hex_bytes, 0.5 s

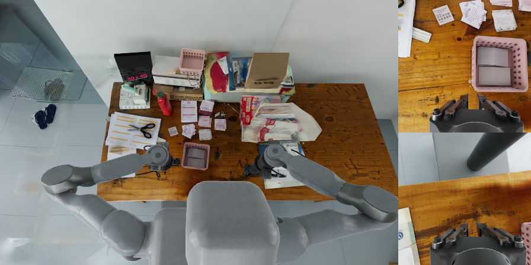R 261 1181 249, -21 97 -7, -97 -20 13, 18. L -97 1178 314, 19 96 19, 98 -18 -10, 18. Camera 1322, 2 92 38, 100 -2 0

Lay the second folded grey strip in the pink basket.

800800800800800800CC27E17D07F1800800800CBF
